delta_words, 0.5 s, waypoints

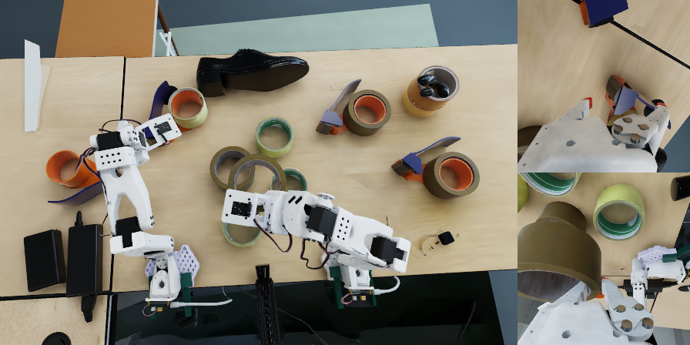R -1 524 69, -57 80 19, -16 12 -98, 8. L -234 585 213, -7 97 24, -49 -24 84, 67. Camera 696, 2 96 26, 100 -2 0

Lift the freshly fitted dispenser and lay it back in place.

R right 1 up 1 away 2 cw 1 close 8 L left 16 down 8 near 8 tipnear 1 ccw 9 tipright 2 open 1
